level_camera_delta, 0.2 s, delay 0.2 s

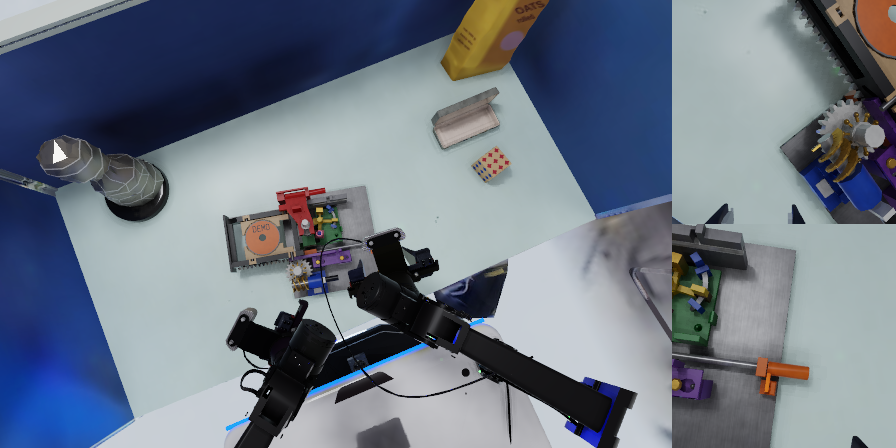R 94 797 54, -14 82 55, 96 -1 27, 86. L -108 804 -76, -25 89 38, 45 -25 86, 26. Camera 968, 0 99 15, 100 0 0

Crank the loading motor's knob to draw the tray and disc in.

R550495492494496498501 L528505517503481496499
